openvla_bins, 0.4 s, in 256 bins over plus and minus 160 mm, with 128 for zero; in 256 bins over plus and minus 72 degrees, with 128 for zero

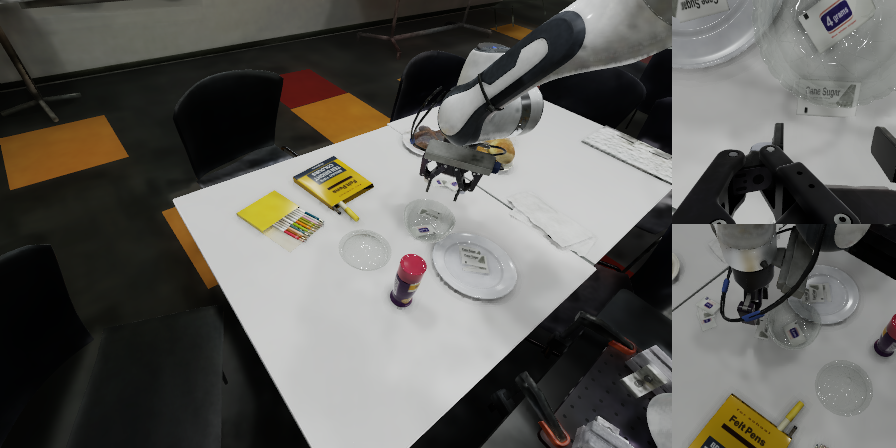R 269 -79 864, -6 69 72, -90 -35 27, 67. Camera 618, 7 -69 -72

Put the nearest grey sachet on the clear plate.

128 127 127 128 128 128 192
